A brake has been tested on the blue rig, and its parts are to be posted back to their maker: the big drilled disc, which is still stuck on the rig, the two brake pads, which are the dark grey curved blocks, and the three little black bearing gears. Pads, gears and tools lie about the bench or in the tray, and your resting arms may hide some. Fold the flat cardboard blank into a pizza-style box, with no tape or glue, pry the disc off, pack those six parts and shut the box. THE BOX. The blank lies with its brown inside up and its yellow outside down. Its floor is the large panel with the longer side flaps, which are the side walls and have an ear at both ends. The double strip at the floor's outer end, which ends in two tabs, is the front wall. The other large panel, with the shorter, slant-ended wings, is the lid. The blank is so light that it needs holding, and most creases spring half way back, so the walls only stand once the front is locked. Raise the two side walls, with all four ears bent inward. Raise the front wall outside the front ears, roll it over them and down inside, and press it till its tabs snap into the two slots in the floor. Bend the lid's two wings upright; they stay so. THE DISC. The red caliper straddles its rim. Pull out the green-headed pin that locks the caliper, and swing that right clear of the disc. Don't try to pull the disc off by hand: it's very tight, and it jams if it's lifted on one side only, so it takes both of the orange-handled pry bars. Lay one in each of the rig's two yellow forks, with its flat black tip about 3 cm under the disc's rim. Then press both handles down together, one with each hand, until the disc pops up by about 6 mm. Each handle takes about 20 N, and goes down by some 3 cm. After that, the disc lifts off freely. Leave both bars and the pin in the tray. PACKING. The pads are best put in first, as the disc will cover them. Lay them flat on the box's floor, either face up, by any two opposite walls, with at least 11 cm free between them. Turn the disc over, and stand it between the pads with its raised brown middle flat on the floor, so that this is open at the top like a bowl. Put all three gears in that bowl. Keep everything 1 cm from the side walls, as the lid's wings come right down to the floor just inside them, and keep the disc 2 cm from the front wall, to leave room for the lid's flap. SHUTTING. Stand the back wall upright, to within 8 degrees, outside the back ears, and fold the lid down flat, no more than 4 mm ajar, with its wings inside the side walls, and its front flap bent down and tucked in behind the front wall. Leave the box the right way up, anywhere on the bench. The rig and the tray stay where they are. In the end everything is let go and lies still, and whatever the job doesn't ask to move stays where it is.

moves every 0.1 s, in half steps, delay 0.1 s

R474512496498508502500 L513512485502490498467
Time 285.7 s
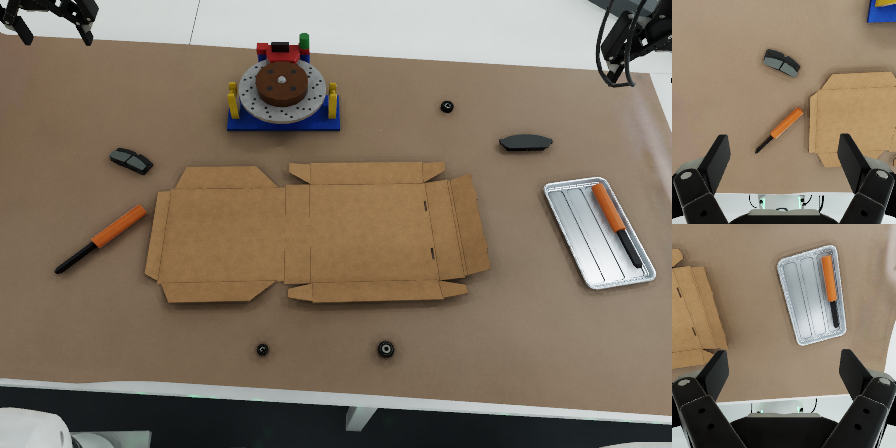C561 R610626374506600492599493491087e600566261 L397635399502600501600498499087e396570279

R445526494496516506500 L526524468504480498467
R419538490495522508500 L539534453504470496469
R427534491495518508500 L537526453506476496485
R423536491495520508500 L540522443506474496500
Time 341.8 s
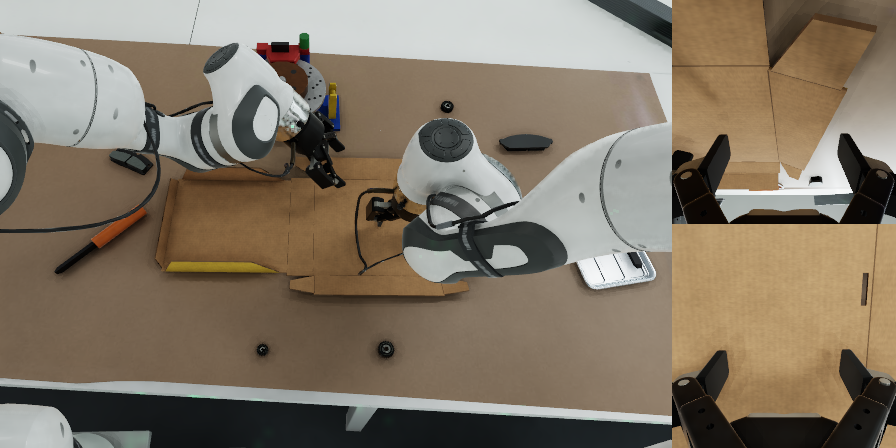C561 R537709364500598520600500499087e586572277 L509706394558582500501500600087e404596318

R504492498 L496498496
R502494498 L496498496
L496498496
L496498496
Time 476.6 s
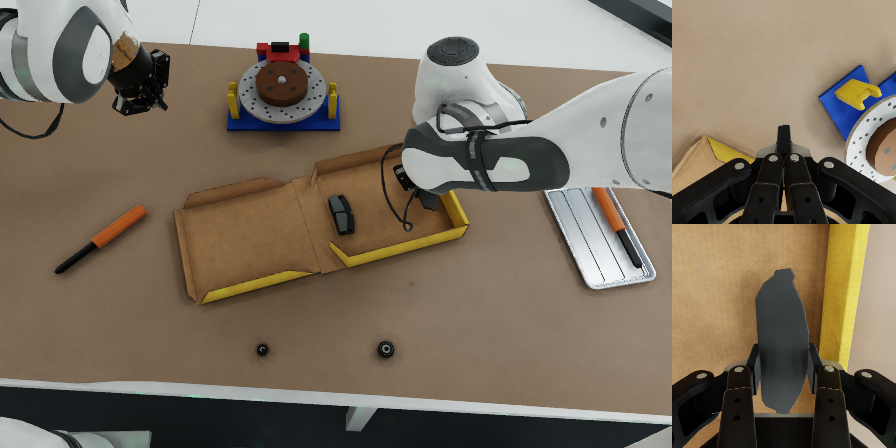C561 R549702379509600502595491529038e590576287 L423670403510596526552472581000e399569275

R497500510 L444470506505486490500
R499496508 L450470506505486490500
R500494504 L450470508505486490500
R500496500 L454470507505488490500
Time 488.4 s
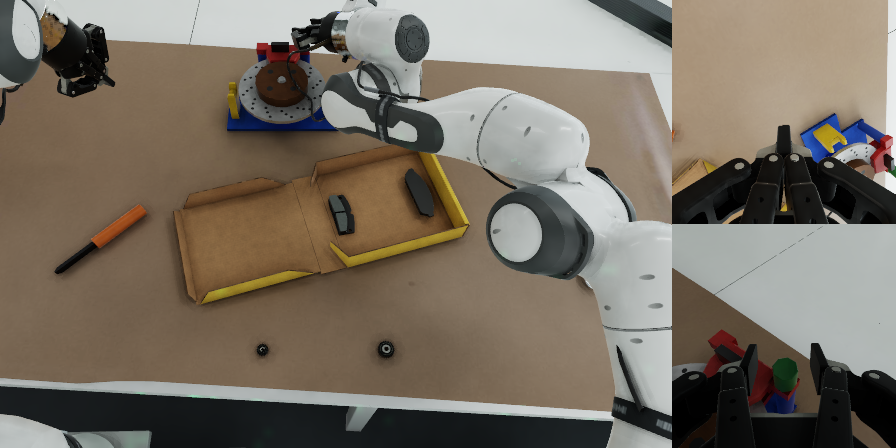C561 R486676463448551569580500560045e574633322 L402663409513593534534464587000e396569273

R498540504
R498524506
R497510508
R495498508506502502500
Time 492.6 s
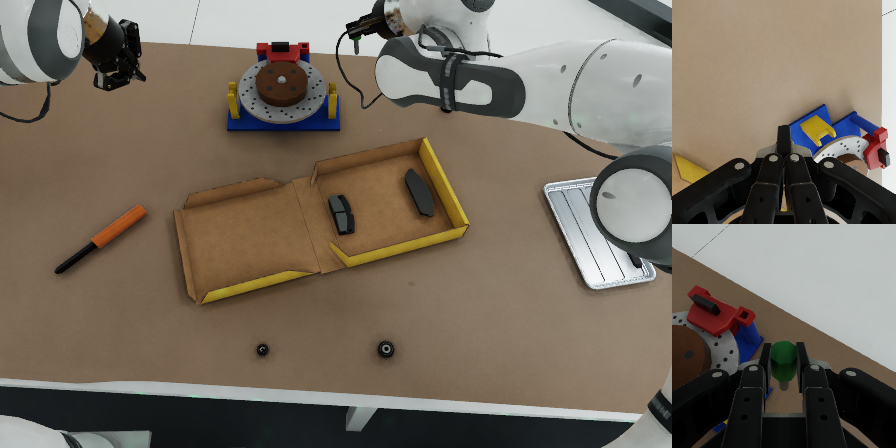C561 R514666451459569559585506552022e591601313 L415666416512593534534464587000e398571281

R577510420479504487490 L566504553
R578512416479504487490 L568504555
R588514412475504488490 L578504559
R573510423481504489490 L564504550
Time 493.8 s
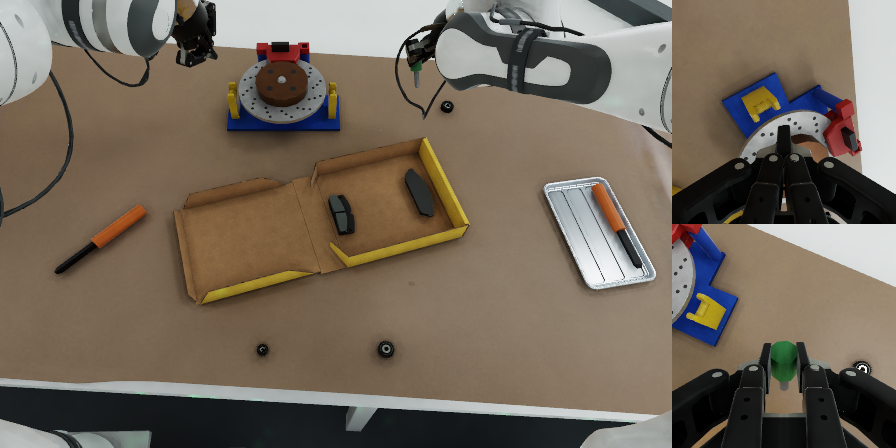C561 R545669432472587539590510542022e601584299 L446670436513593535533462586000e408582301

R579508424483502487490 L568506547
R581510420481502485490 L572506549
R590512413479502485490 L580504554
R577510426483500487490 L565502543
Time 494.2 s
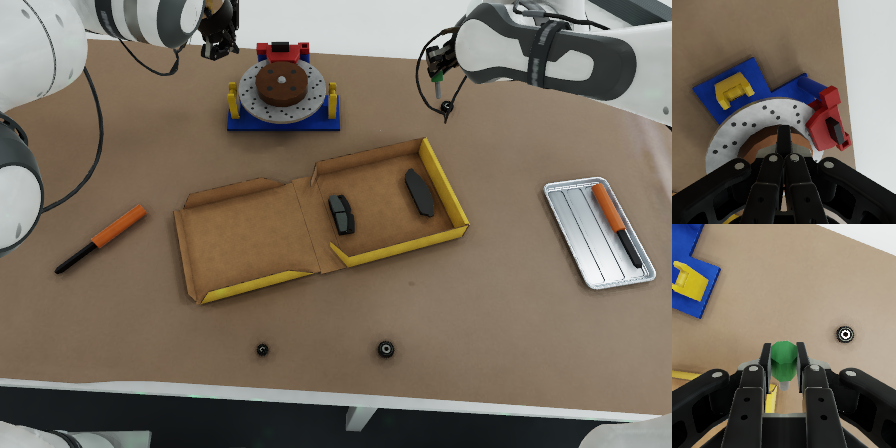C561 R553670427476591533591510539022e602581296 L454671441513593535533462586000e411587307

R583508424483502487490 L565504543
R587510422481502487490 L565504545
R596512415479504485490 L570502547
R581510426483502487490 L557500538
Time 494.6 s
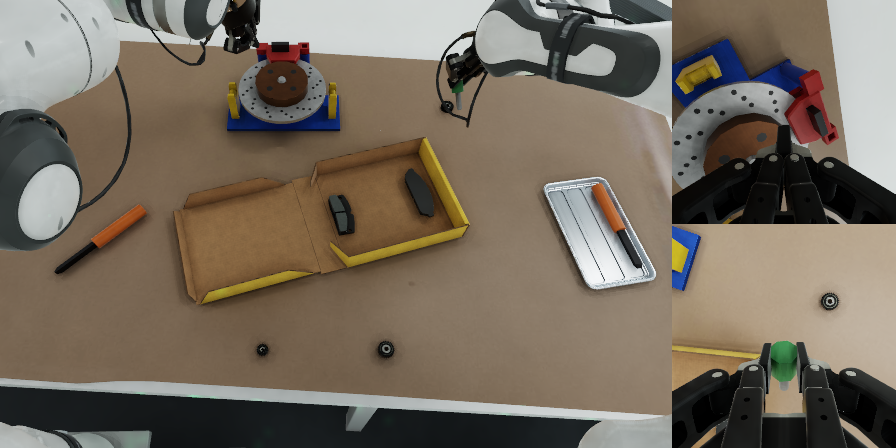C561 R563671420479594526593510537022e604579293 L463672447514593535533463587000e415593313

R585510426483504487490 L555502534
R589510422481504485490 L550502531
R598510417479504485490 L550500531
R583508428483502487490 L540496523
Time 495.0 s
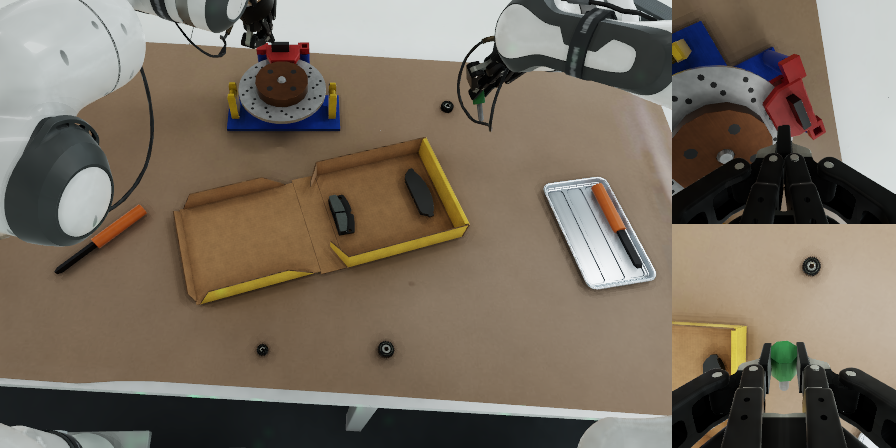C561 R573672414484597518594510533022e605577290 L470673452514593535533463587000e418600318

R585506426483502487490 L529496516
R587508422481504487490 L519494509
R596510415479504485490 L512494501
R581508428483504487490 L510492497
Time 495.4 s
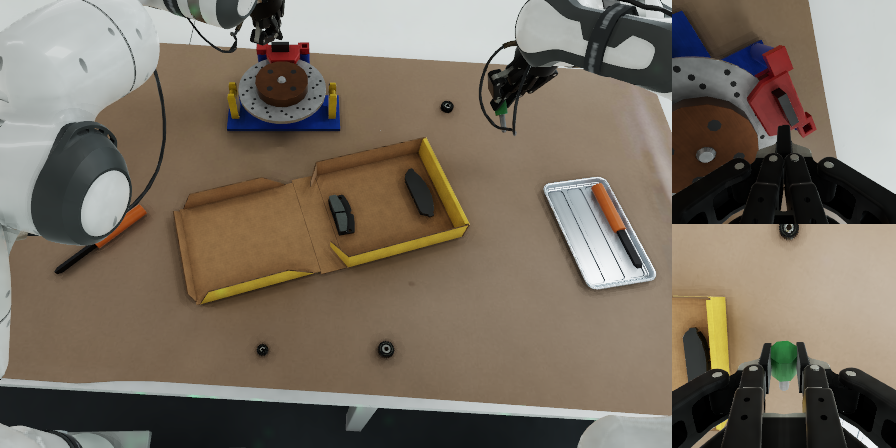C561 R583673408488599509595509530022e605576288 L474674455514593535533463587000e420605321

R585506428483504487490 L510492495
R591508423481504487490 L508492495
R602508417479504485490 L506496498
R585506428483502485490
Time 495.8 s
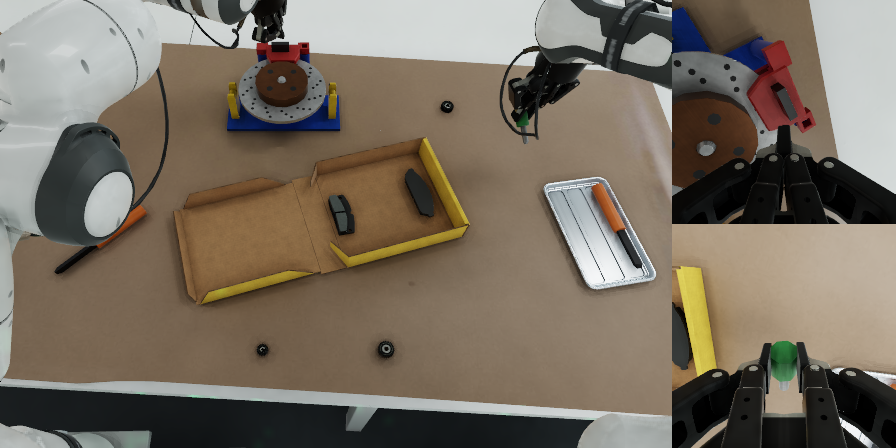C561 R592674402490600501596509526022e606575287 L475673454513593534534464587000e421606321

R589506428483502485490 L498504502
R593506423481502483490 L496504502
R604508418479502481490
R589504430483500483490
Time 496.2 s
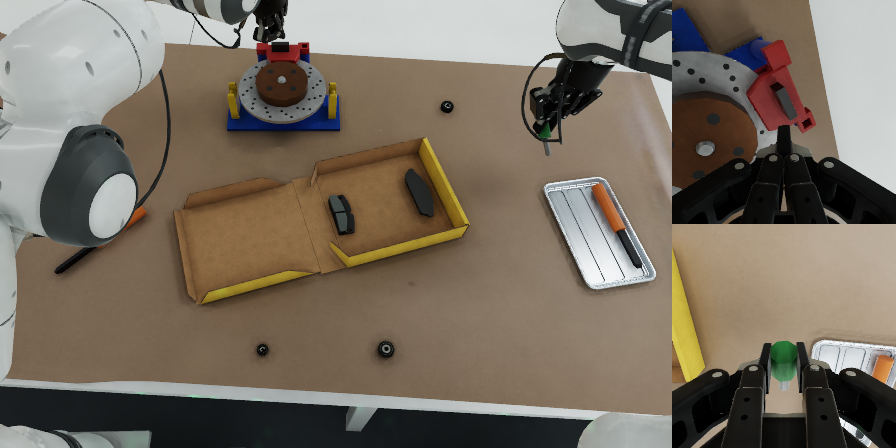C561 R602675396493599493597509523022e608575286 L475673454513593534534464587000e422606321

R591504429483500483490
R595504427481502481490
R605506420477502482490
R586502434483502483490
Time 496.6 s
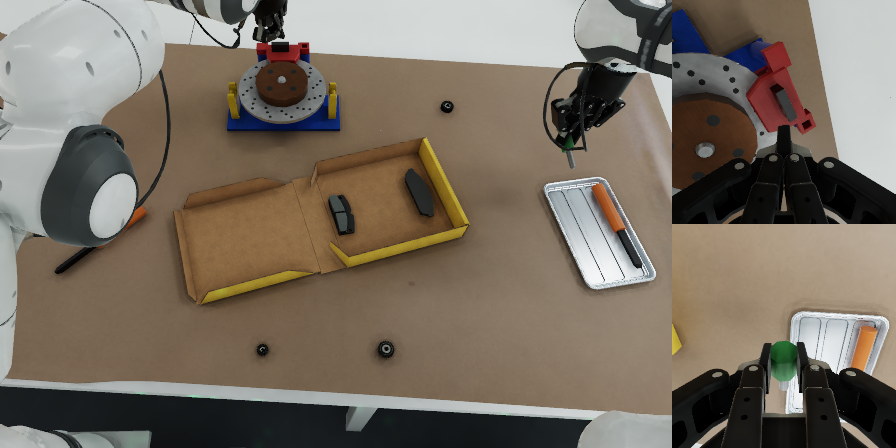C561 R612676389497599484598506520022e609575286 L475673454512593534534464587000e422607321

R584516438483502485490
R584528440483500485490
R582536440481500485490
R574562445483500487490
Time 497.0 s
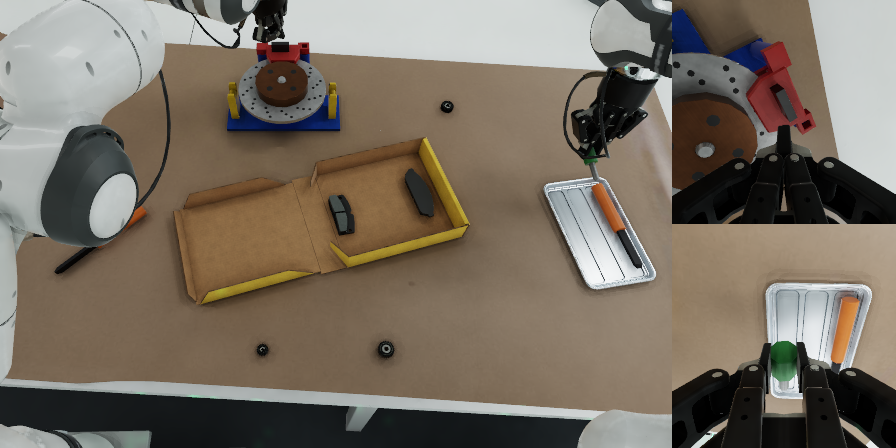C561 R621677383500597477598504518022e611575286 L475673454512593534534464587000e422607321

R563578451485500489490
R551574458489498491490
R540572469493498490490
R532564478497498490490
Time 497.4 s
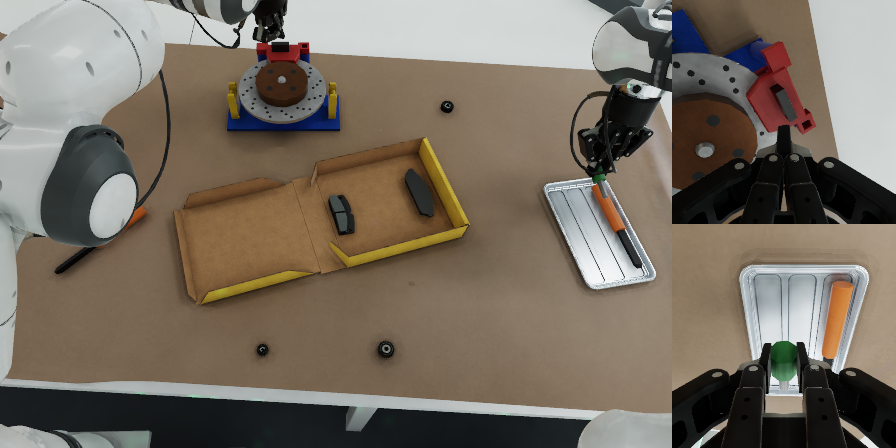C561 R627686379502596471599503516022e613577288 L475673454512593534534464587000e422607321

R529556480497498490490
R527550480499498490490
R527540480499500490490
R527534480499500490490
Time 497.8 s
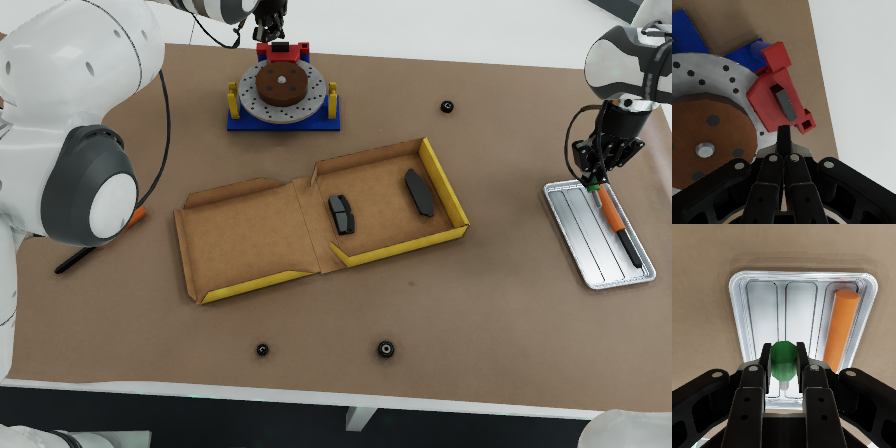C561 R628693379502595470598504517022e614579291 L475673454512593534534464587000e422607321

R525532480499500490490
R525530482499500490490
R525532482499500490490
R525534480499500490490
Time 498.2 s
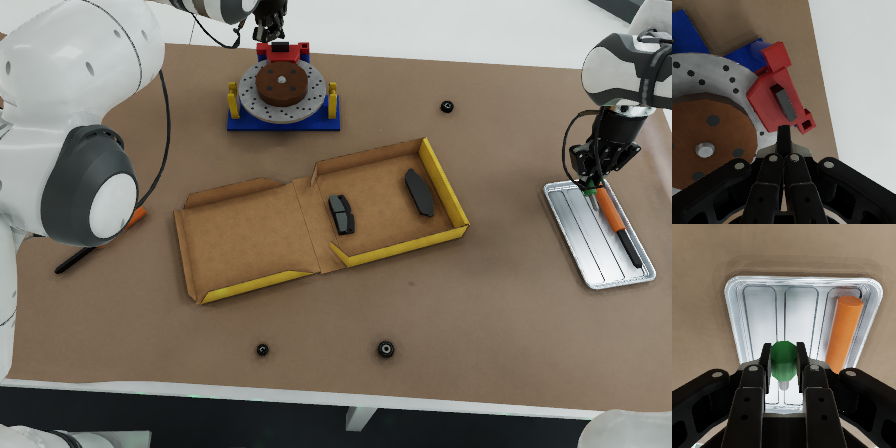C561 R628696379501595470598504518022e615580292 L475673454512593534534464587000e422607321

R525532480499500490490
R525526480499500490490
R523520480499500490490
R523514480499500488490
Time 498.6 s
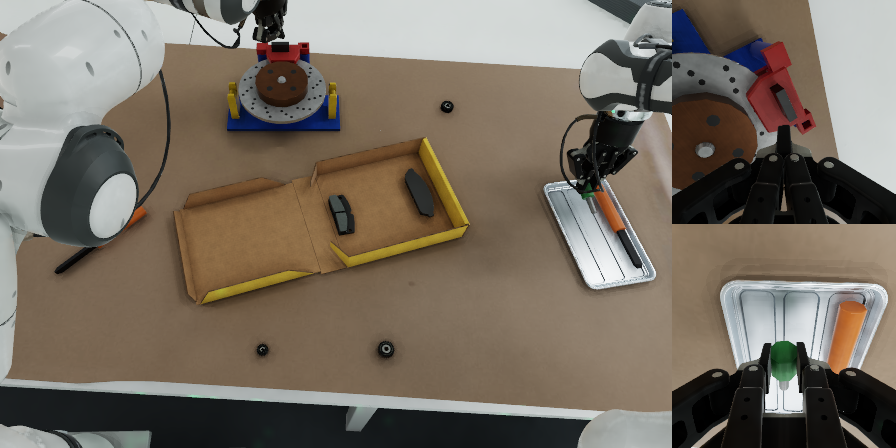C561 R628698379501595470598504518022e615581293 L475673454512593534534464587000e422607321

R523512482499500488490
R523512482499502488490
R517510483499502492490
R511506485
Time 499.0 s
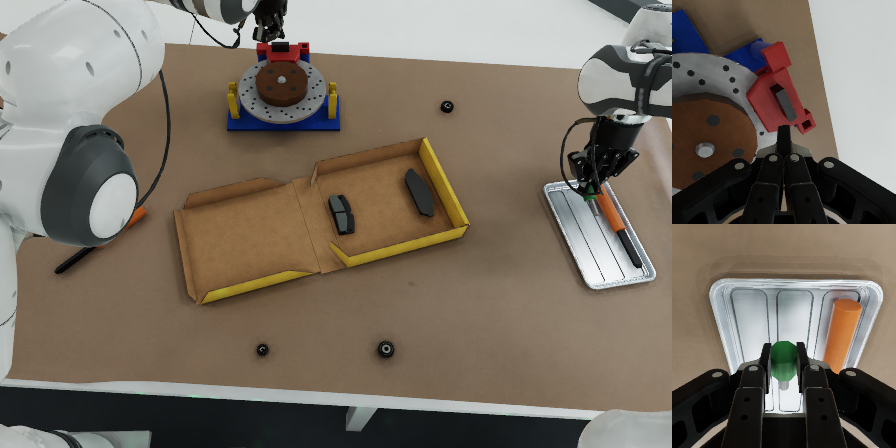C561 R630700377504595469598501517022e616581293 L475673454512593534534464587000e422607321

R507500491
R504494496
R500490498
R500490498
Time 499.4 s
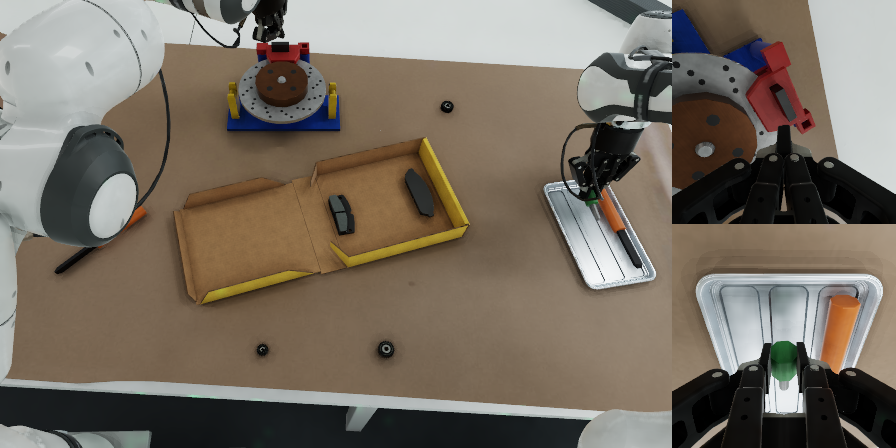C561 R631701377505595469599500517022e616581293 L475673455512593534534464587000e422607321

R500492498
R500494496
R498498496
hold
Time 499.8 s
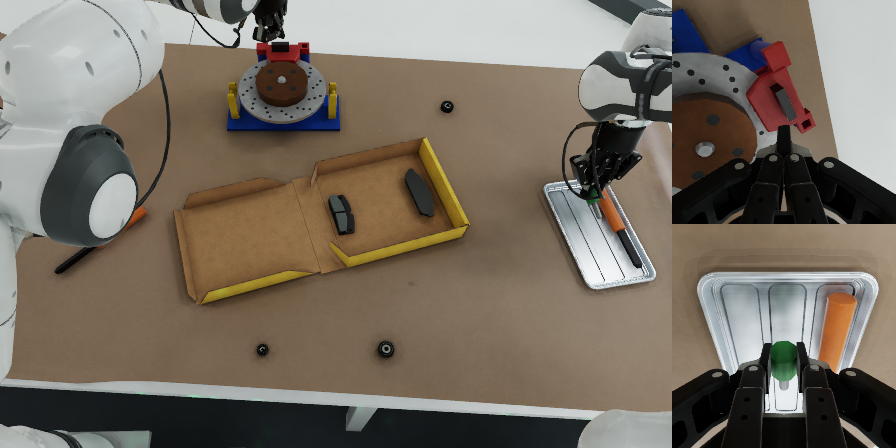C561 R631700377506595470599499517022e615580292 L475673454513593534534464587000e422606321

hold
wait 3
R498514500 L502516500
R498528500 L502534502
R498540500 L502548502
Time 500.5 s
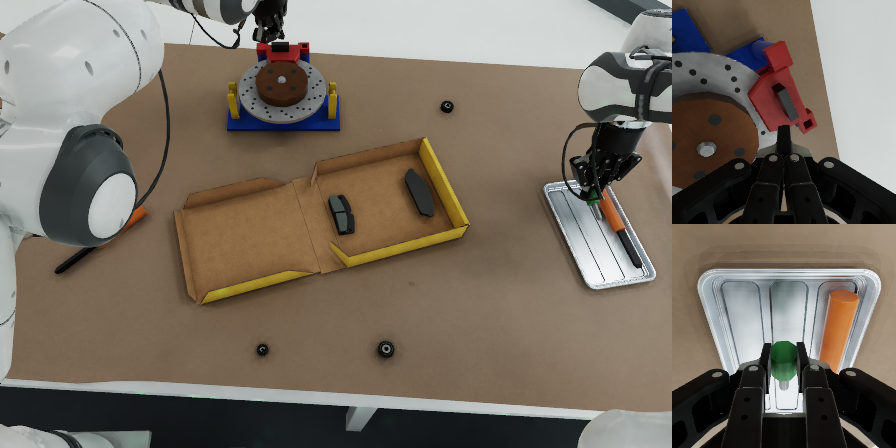C561 R631700376506595469598500517022e615580292 L475674454513593533534464587000e422606321

R500550502 L502558504
R500542506 L502558506
R501532508 L503556508
R503522512 L503540512
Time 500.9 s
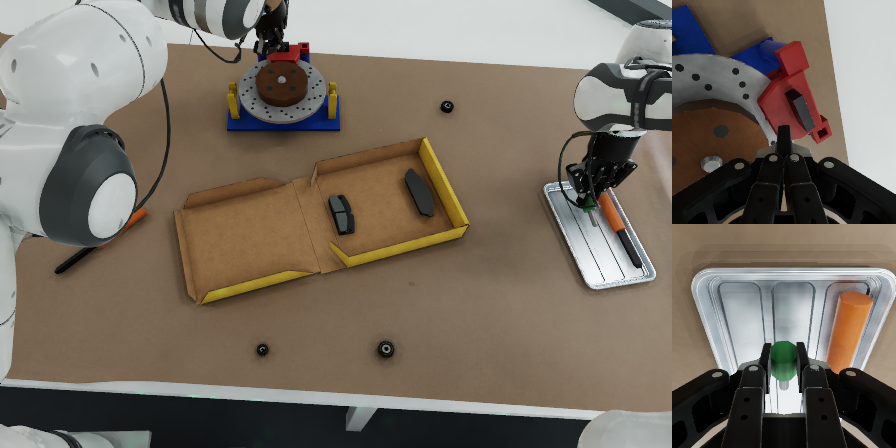C561 R630704374505595469599500517022e615581292 L474681453512594533534465587000e422606321

R503516512 L505528514
R503514512502500500514 L505518520
R503514512502500500513 L506516526
R503514510500500500514 L506518532
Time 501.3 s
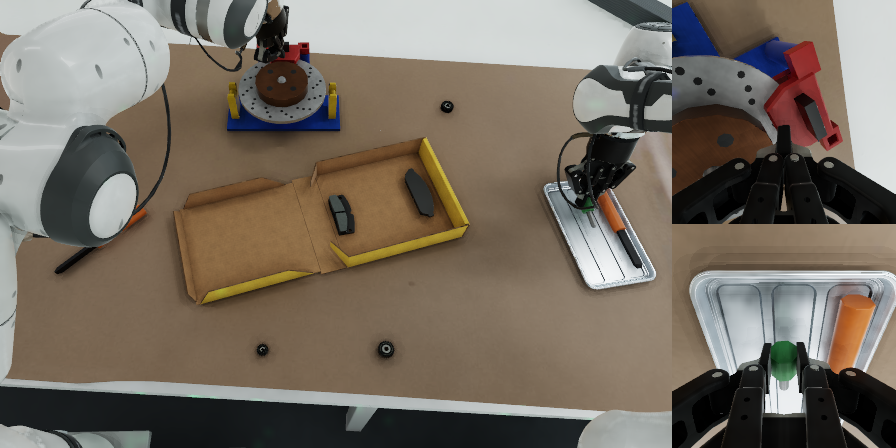C561 R630705375505595470599500517025e615581293 L474684452512594532534465587000e422607321

R503512508500500500507 L507520536
R501484510 L509518541508500497500
R501454512 L511516545510500495500
R503430514 L513514547512500495500
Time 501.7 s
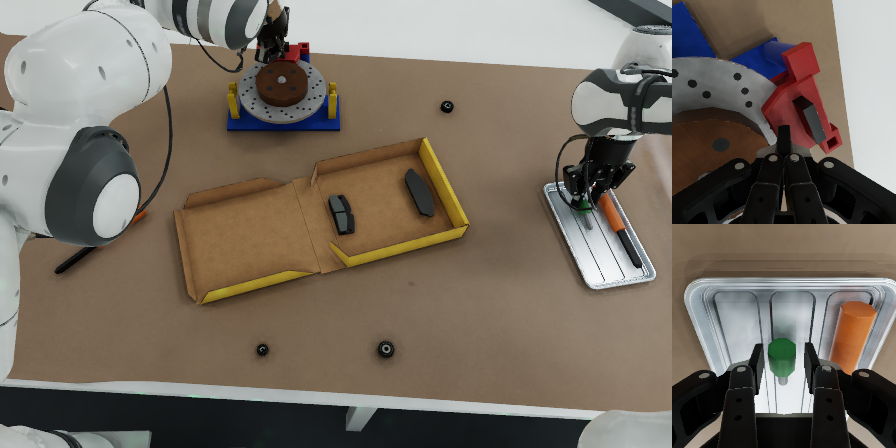C561 R631706376506595470599500517035e616581294 L475685454513593533534464587000e422608322

R503414508496500500500 L513512545512500495500
R514422503486498499494 L511510545512498495500
R526436500480498499494 L511508545512498495500
R540464501474498500494 L509508547512498495500
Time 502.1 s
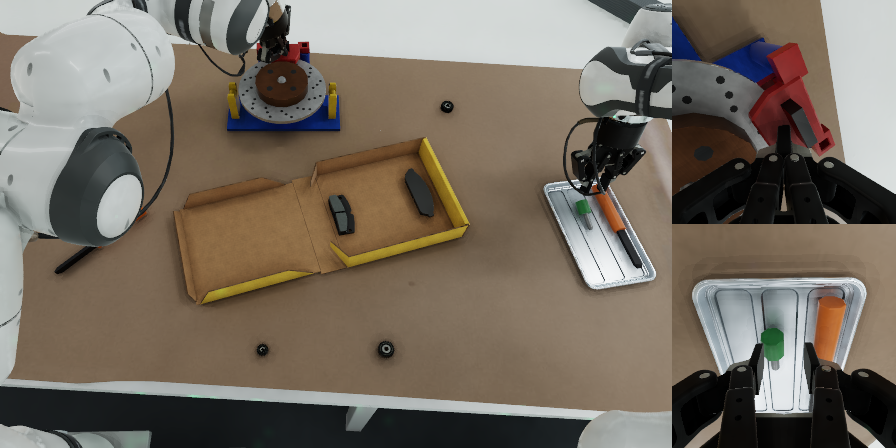C561 R633697378507594468599498516030e616582294 L476686456514592537533460585000e422609323

R551494506470496500500 L510506549514498495500
R551514510470496500500 L506506554514498495500
R545524513472496502500 L504504556514496495500
R527518512478496504500 L502502556516496495500
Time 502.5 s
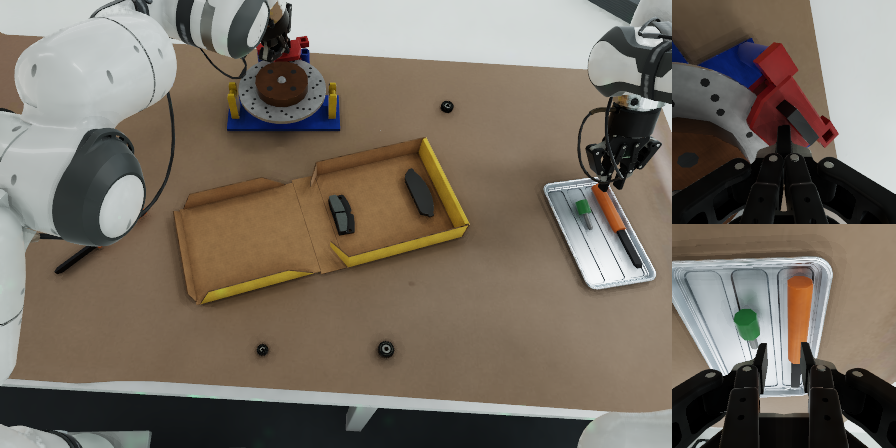C561 R640696378510590458599496515029e617586299 L476686459516590540533457584000e422610323

R513504509486494505500 L498502558516496495500
R504490506492494507500 L494500561518496495500
R500480500494494506500 L490500561518496495500
R500476496494494506500 L486498561518496495500
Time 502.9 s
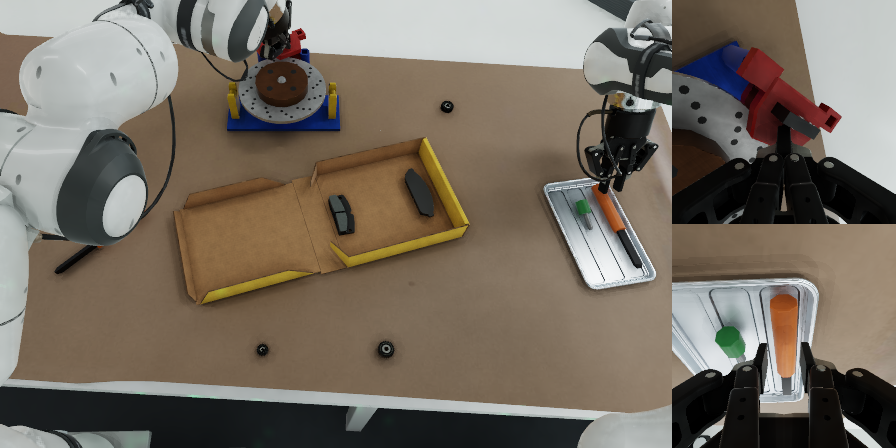C561 R642700380510588453599497515029e620593305 L477686462517588545531452582000e422611324

R500478494494494506500 L482498557516496495500
R500484494496496504500 L482500553514496497500
R498492496 L480500552514496497500
R496498496 L479500550512496497500
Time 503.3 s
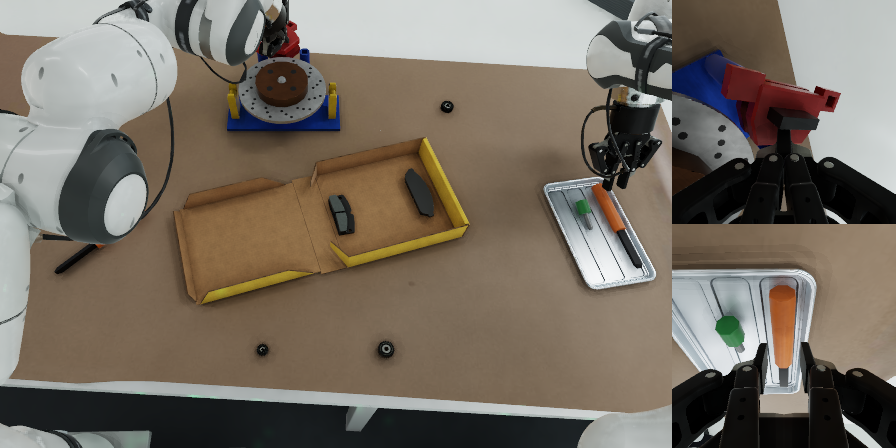C561 R643697380510587451599499517029e620593305 L476685466519585550529447580000e422613325

R496500496 L477500550512496497500
R496500498 L479502546512496499500
L483502539510496499500
L486504535508496499500
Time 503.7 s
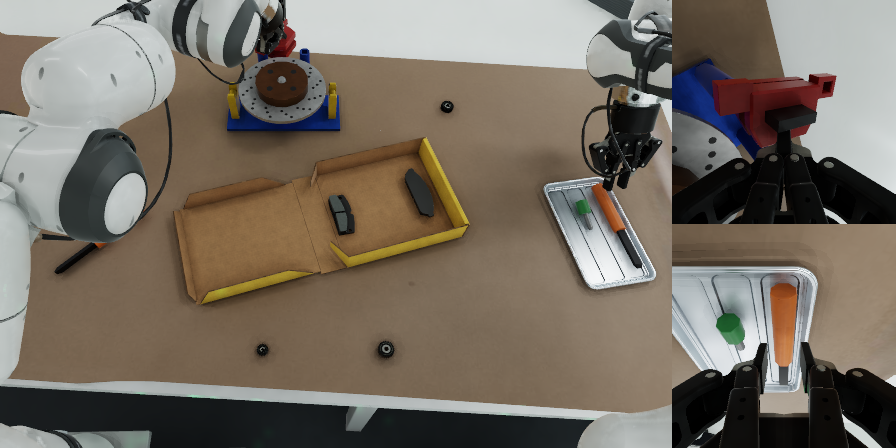C561 R643697380510587451598499518029e619593305 L474685468520583553527444578000e421613325

L488504531506498500500
L490504529
L490504529
L490504529
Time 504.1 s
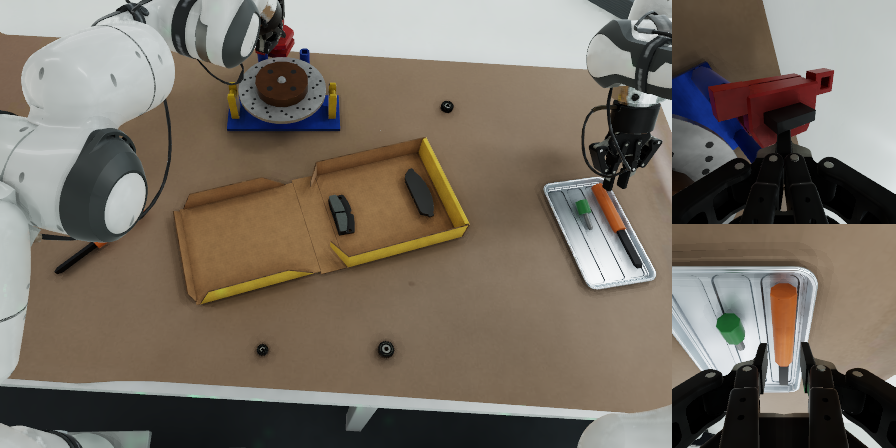C561 R643697380510587451598499518029e619593305 L474685469520582554527443578000e421614326

L492502525
L493500519
L495496512
L498494506
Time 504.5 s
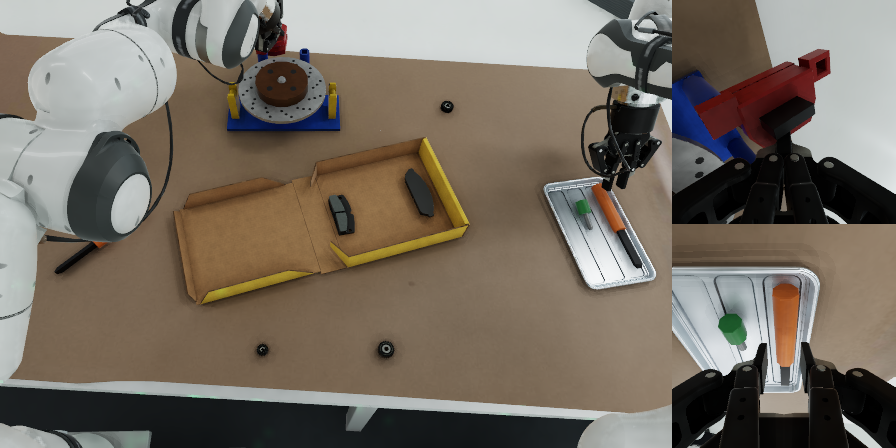C561 R642697379509587451598500517029e619593305 L473686472520581555526441577000e421617327

L500494502
L502494500
L502494498
L502496496
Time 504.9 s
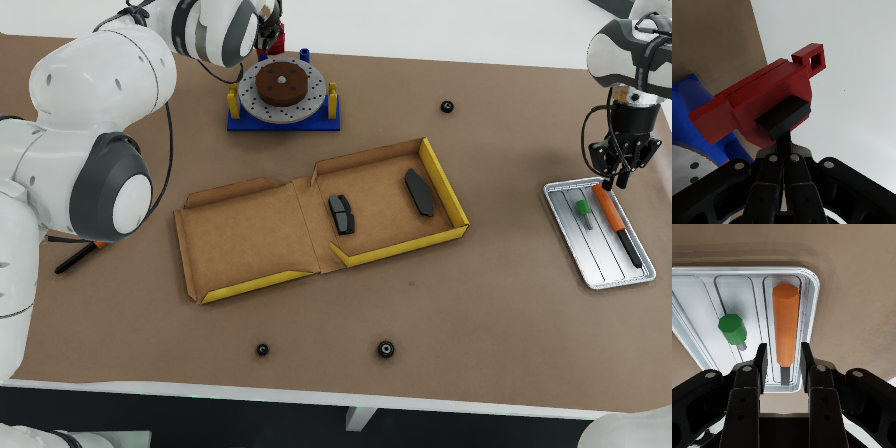C561 R642697379509587451599500517029e619593305 L472685473520581556525441577000e421618328

L502498494
L504498494
L504498494
L504498494
L504498494
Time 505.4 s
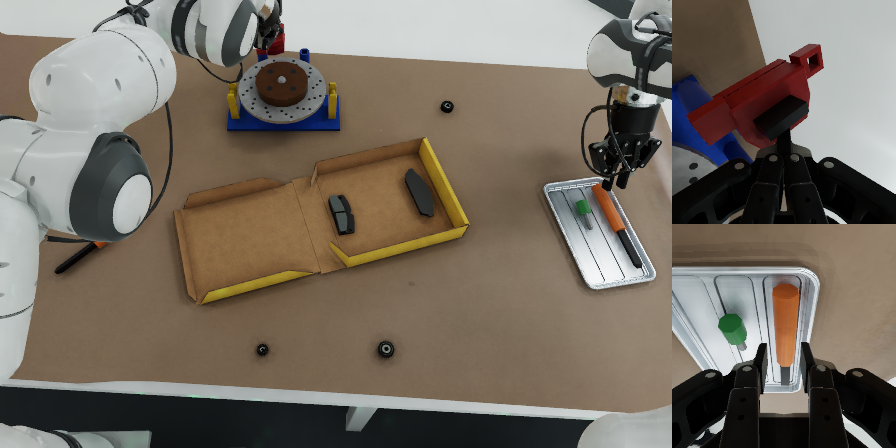C561 R642697379509587451599500517029e619593305 L472685473519580556526441576000e421618328

L504498494
L504498494
L504498494
L504498494
L502498494
L500498496
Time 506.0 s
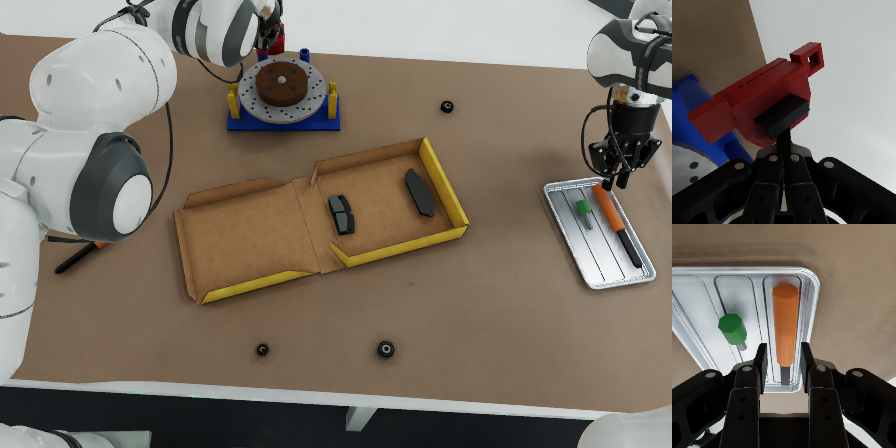C561 R642697379509587451599500517029e619593305 L473685473519581556526441576000e421618327

L500498496
hold
hold
hold
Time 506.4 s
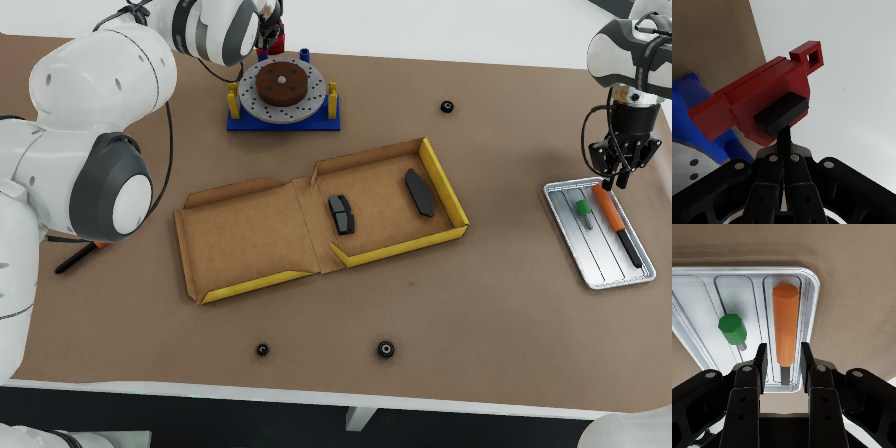C561 R642697379509587451599500517029e619593305 L473685473519581556526441576000e421617327

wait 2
R500510500 L500474496
R500520500 L502444494498500502500
R500528500 L501418488496502502500
R500534504 L501400484496504502500
R503530508 L485416465494516506540
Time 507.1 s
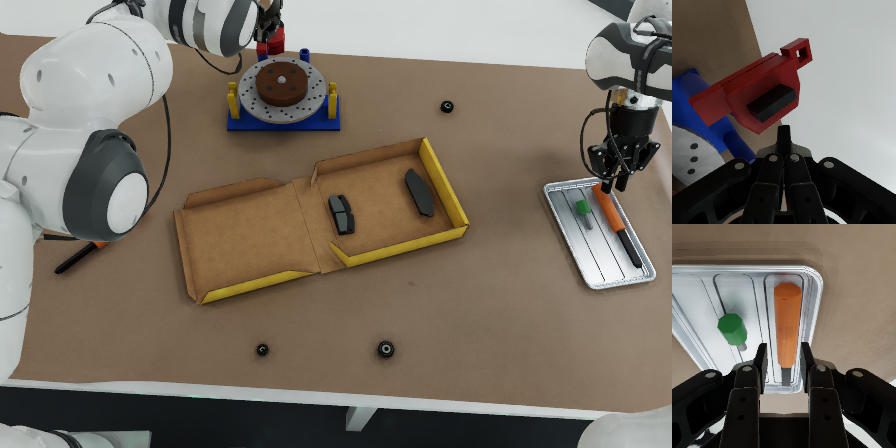C561 R642698378509586450598500517029e620593305 L473678471519582555527442577000e420614326

R503524510 L472440448495528510540
R503518512 L459476429491538513540
R501516514 L448500415489544511536
R501516514 L457510427490536507523
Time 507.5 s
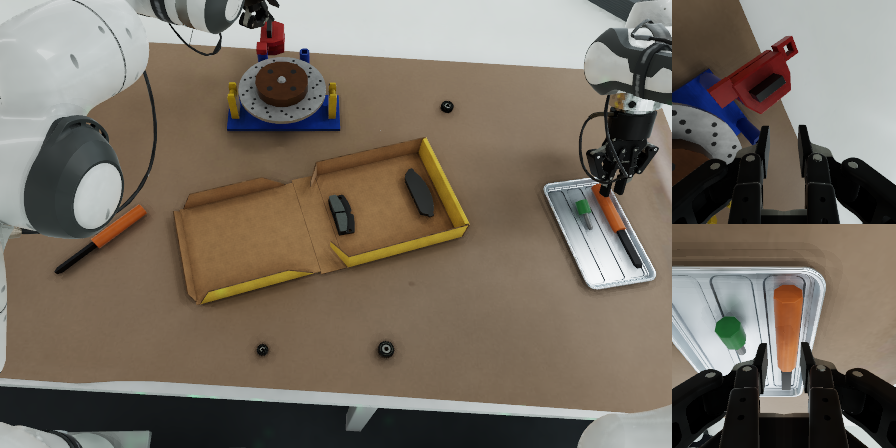C561 R642700378509586450598500518029e620593305 L469668465520584550540446574032e417605322

R501520514 L456510423490536507511
R501524512 L458510419490538507500
R503522510 L471506430492532505500
R503522508 L465504426492534505500
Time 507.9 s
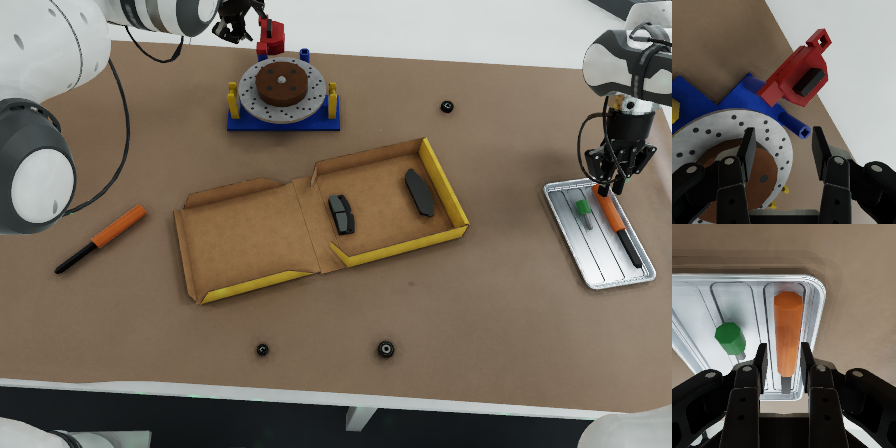C561 R642701379509587451598500518029e620593305 L462670455523588542557453567049e410596317

R503520508 L460502423492538507500
R503518508 L467500436492532505500
R503518508 L461498433492534505500
R503520508 L459498429492536505500
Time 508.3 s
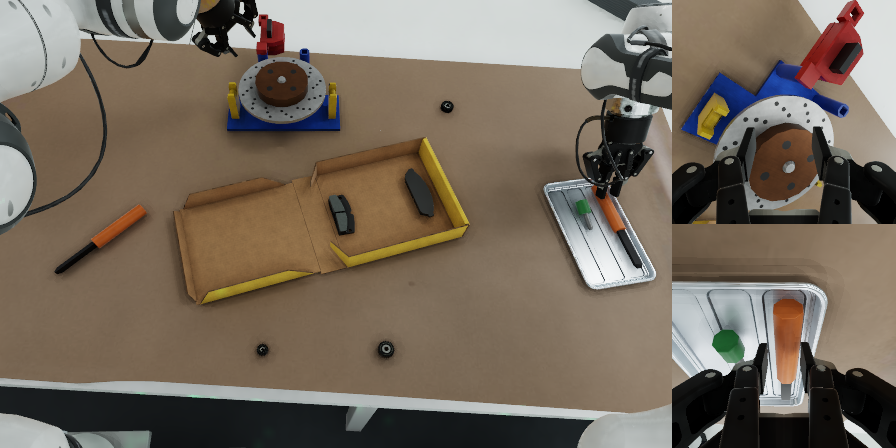C561 R642703379508587451598501518029e620594306 L456672445524591533571460558049e405590312

R502518506 L468498442494530502500
R502520506 L463498436494532504500
R502520506 L461498431494536504500
R502518506 L472496442494532502500
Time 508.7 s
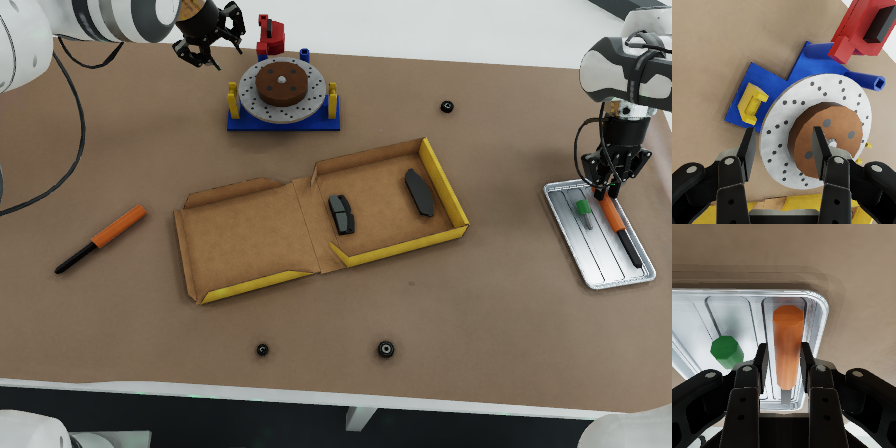C561 R642705379508587451598501518029e620595306 L450673435524594525582467546049e402585307

R502520506 L466494438494534502500
R502520506 L461494435494536504500
R502518506 L470492448496530502500
R502514506 L466492442496532502500
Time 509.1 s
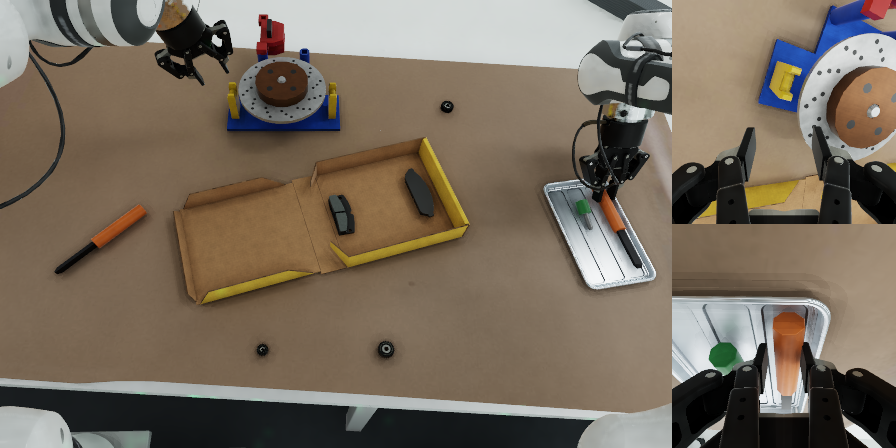C561 R642707379508587451598501518029e620595307 L443675425522596517591474532049e400581302

R502510506 L463494436494536504500
R504508506 L472492448496530502500
R504508506 L468492444496532502500
R504506504 L466492440496536504500
